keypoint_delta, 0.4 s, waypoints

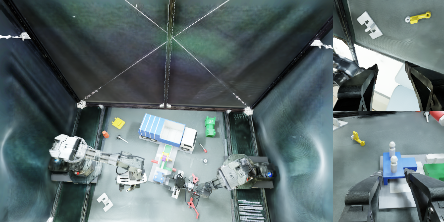R 18 1217 150, -92 26 28, 29 -1 96, 32. L -175 1096 89, -38 87 -32, 90 43 10, 43. Camera 1257, 3 90 44, 100 -3 0

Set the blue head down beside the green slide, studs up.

R500513500510499531491500470 L500500500504502500496498499
